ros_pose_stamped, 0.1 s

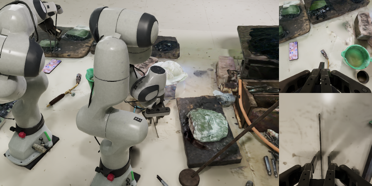R 381 -231 13, 4 5 -100, -58 81 2, 30. L 400 348 358, 47 0 -89, -2 -100 -1, 1. Camera -484 -583 1000, 68 34 -65, 45 -89 0
right_pose: {position: {x: 0.3810, y: -0.2310, z: 0.0132}, orientation: {x: -0.304, y: 0.952, z: 0.019, w: 0.025}}
right_gripper: {position: 0.0301}
left_pose: {position: {x: 0.3997, y: 0.3478, z: 0.3577}, orientation: {x: -0.971, y: 0.010, z: -0.240, w: 0.001}}
left_gripper: {position: 0.0005}

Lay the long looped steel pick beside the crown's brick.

right_pose: {position: {x: 0.3811, y: -0.2311, z: 0.0131}, orientation: {x: -0.304, y: 0.952, z: 0.019, w: 0.025}}
right_gripper: {position: 0.0271}
left_pose: {position: {x: 0.3997, y: 0.3479, z: 0.3577}, orientation: {x: -0.971, y: 0.010, z: -0.240, w: 0.000}}
left_gripper: {position: 0.0004}
